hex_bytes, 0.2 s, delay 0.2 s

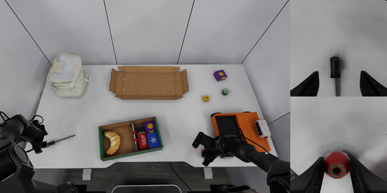R 282 838 168, -9 99 6, 59 0 81, 32. L -456 801 215, -2 100 2, -36 -3 93, 52. Camera 856, 0 87 49, 100 0 0

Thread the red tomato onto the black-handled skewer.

800800800800800800B9B8047F48568037FC808946
